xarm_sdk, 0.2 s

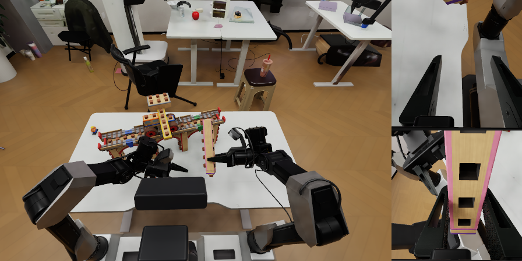R 242 -135 225, 17 93 -32, 65 -35 -68, 31. L 195 -31 174, -12 -93 -35, -97 4 23, 51. Camera -86 -54 804, 62 -4 -78, -4 -100 1
right.set_servo_cartesian([242.3, -134.6, 225.2, -115.4, -41.5, 7.4])
right.set_gripper_position(283)
left.set_servo_cartesian([195.4, -31.1, 174.5, 146.6, -65.5, -61.3])
left.set_gripper_position(457)

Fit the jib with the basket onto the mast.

right.set_servo_cartesian([231.9, -143.3, 215.5, -122.8, -41.3, 17.8])
right.set_gripper_position(0)
left.set_servo_cartesian([194.5, -30.1, 176.3, 146.4, -65.7, -61.2])
left.set_gripper_position(464)
